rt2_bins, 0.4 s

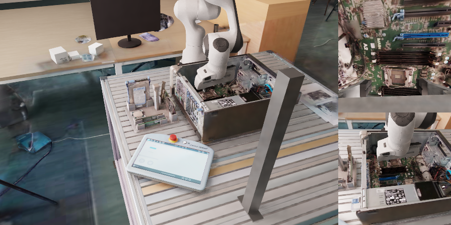R 322 196 91, -31 -9 -95, 63 -77 -13, 78. Camera 1487 402 812, -74 -28 -60, -36 93 0

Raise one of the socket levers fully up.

0 128 128 128 128 128 128 0
